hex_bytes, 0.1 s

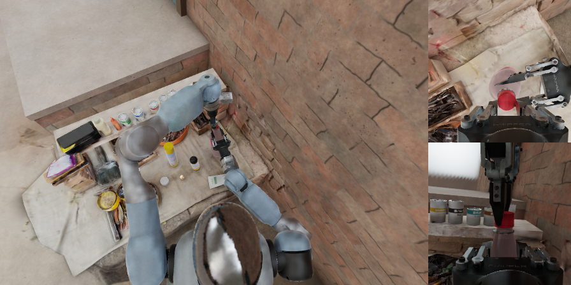R 13 1028 582, -29 8 95, 95 -10 30, 38. L 6 982 576, 7 100 3, 4 3 -100, 29. Camera 1350, 0 90 44, 100 -1 0

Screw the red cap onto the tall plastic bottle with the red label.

80F7FE801800800800FFF80B7F880B8178129A6FFF
